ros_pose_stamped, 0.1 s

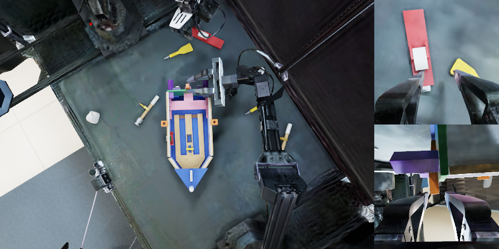R 108 108 115, -83 44 -35, -49 -87 6, 26. L 233 285 52, 11 -43 -90, -89 -44 10, 39. Camera -4 -55 863, 5 8 -100, 85 -52 0
right_pose: {position: {x: 0.1081, y: 0.1085, z: 0.1152}, orientation: {x: -0.789, y: 0.225, z: 0.559, w: 0.120}}
right_gripper: {position: 0.0256}
left_pose: {position: {x: 0.2327, y: 0.2854, z: 0.0520}, orientation: {x: 0.832, y: -0.506, z: 0.162, w: 0.159}}
left_gripper: {position: 0.0391}

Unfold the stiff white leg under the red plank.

right_pose: {position: {x: 0.1085, y: 0.1121, z: 0.1343}, orientation: {x: -0.785, y: 0.216, z: 0.563, w: 0.139}}
right_gripper: {position: 0.0263}
left_pose: {position: {x: 0.2482, y: 0.2862, z: 0.0570}, orientation: {x: 0.845, y: -0.494, z: 0.165, w: 0.121}}
left_gripper: {position: 0.0375}
